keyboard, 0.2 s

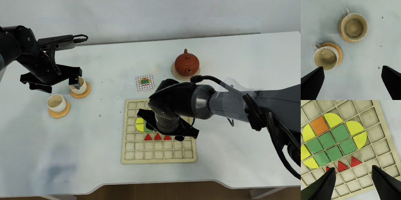R 8 576 256, -1 99 13, 92 6 -39, 56. L -301 510 383, 1 98 17, 100 -3 8, 83. Camera 630, -6 84 53, 100 7 0

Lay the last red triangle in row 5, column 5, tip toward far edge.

R> a9 r16 w6 i1 q13 l2 z4
